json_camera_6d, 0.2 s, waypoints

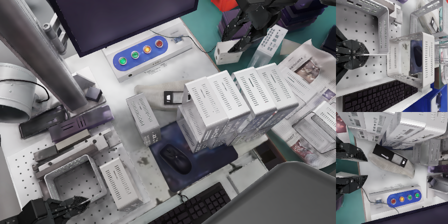R 177 -201 723, -40 38 83, -40 -89 22, 35. L -243 267 729, 62 -5 78, 49 81 -33, 3. Camera 811, 0 -38 -93
{"right": {"position": [0.177, -0.201, 0.723], "rotation": [-0.826, 0.245, -0.508, -0.398, -0.891, 0.217], "gripper": 0.035}, "left": {"position": [-0.243, 0.267, 0.729], "rotation": [0.617, -0.589, -0.522, 0.488, 0.807, -0.334], "gripper": 0.003}}

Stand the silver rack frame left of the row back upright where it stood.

{"right": {"position": [0.177, -0.201, 0.723], "rotation": [-0.826, 0.244, -0.507, -0.397, -0.892, 0.217], "gripper": 0.034}, "left": {"position": [-0.239, 0.265, 0.721], "rotation": [0.616, -0.591, -0.520, 0.488, 0.805, -0.337], "gripper": 0.000}}
